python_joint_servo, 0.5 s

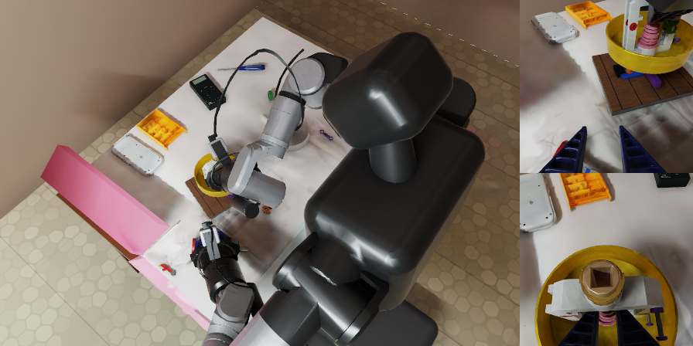R joints -97 -13 99 -91 -44 89 41, 435 10 123, 71 -22 -66, -30 -95 -1, 17. L joints -12 73 -64 -123 -62 32 -22, 340 162 96, 77 -49 -40, -54 -84 0, 32. Camera -42 415 1153, 32 -39 -86, -78 -62 -1
right.servo_j([-1.691, -0.223, 1.723, -1.584, -0.774, 1.556, 0.708])
right.gripper.move(0.017)
left.servo_j([-0.214, 1.282, -1.124, -2.151, -1.083, 0.561, -0.385])
left.gripper.move(0.032)

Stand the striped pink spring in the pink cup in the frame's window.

right.servo_j([-1.682, -0.213, 1.731, -1.568, -0.762, 1.547, 0.712])
right.gripper.move(0.000)
